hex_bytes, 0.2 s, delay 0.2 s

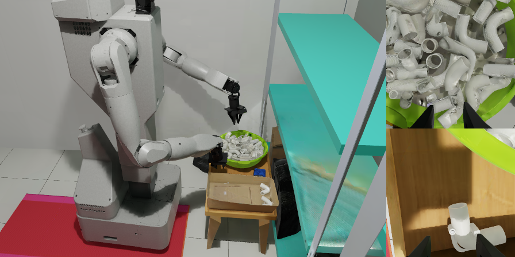R 150 1264 1471, 19 95 24, 97 -15 -17, 36. L 251 1108 1686, 13 96 -26, -92 2 -40, 24. Base. Camera 1350, 0 56 83, 100 0 0

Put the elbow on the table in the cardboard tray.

7E27D485D8157FC80195A7F38078017E87EA823BCF800800800
